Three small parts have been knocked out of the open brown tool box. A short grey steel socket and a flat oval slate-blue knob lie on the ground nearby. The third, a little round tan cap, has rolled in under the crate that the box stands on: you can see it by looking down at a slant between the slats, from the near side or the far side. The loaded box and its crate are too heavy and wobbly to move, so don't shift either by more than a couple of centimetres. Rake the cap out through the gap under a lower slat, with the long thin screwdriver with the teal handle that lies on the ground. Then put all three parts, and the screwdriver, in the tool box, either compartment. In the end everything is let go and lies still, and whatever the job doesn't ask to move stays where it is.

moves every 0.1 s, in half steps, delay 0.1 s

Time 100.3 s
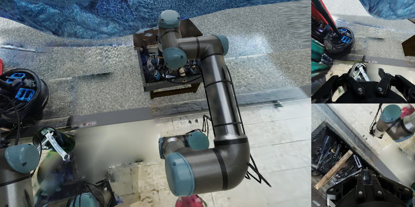C567 R508687371500600501442501419021 L361673295491593536597500525088

R515532533
R515532533
R515532533
R515532535
R515532535
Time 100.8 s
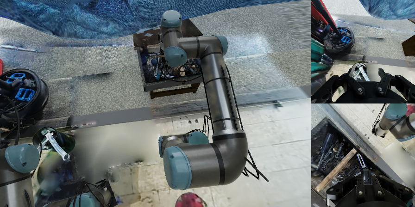C567 R511691376500600501442501419021 L361673295491593536597500525088

R515532535
R516532533
R515534533
R515534533
R515534533
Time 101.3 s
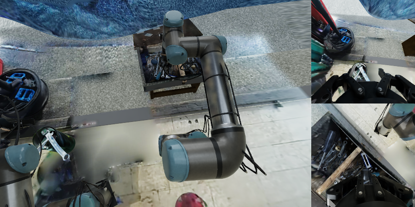C567 R513695382500600501442501419021 L361673295491593536597500525088

R515534533
R515534533
R513538527
R510542523
R507546517
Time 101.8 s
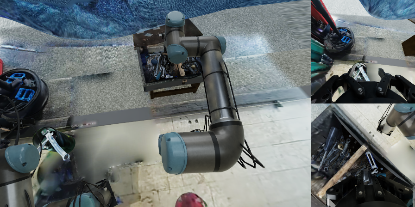C567 R516700387500600501442501419021 L361673295491593536597500525088

R505548512
R502538505497500501516
R501528503497500501516
R500518500497500501516
R500510500500500500516
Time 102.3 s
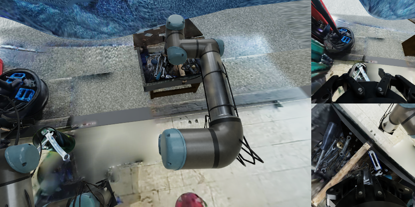C567 R516705389500600500442500419022 L361673295491593536597500525088

R498506499500500500512
R499504497
hold
hold
hold
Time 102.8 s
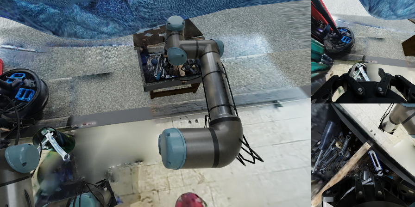C567 R516707388500600500442500419036 L361673295491593536597500525088

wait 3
R500466500
R502434501
R502394496500500500540
R503366490500500500540
R506350476500500500540
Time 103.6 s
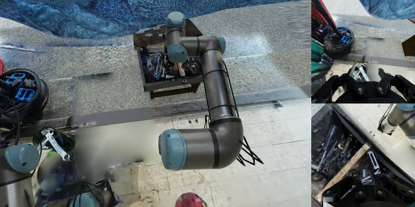C567 R516700388500600500442500419036 L361673295491593536597500525088

R508342463500500500540
R509356457500500500538
R509370457500500500522
R506408467500500500511
R505442478500500500511
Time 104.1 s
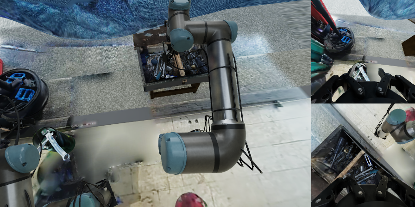C567 R517678383500600500442500419080 L361673295491593536597500525088

R504468488
R503484495
R503492499
R502496501
hold
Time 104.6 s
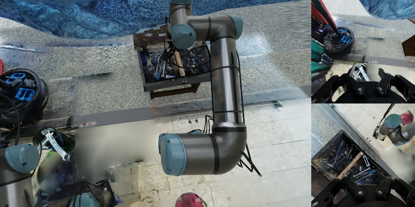C567 R517673381500600500442500419087 L361673295491593536597500525088

hold
hold
hold
hold
hold
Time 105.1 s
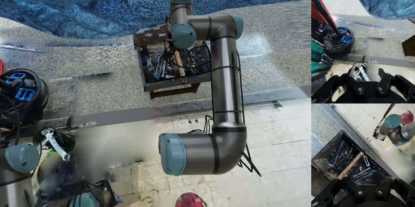C567 R518672381500600500442500419087 L361673295491593536597500525088

hold
hold
hold
hold
hold
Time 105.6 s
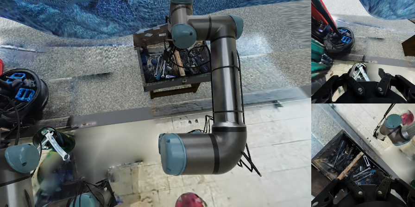C567 R518672381500600500442500419087 L361673295491593536597500525088

hold
hold
hold
hold
hold
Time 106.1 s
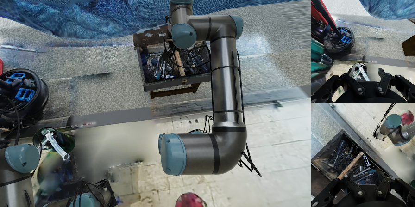C567 R518673381500600500442500419087 L361673295491593536597500525088

done
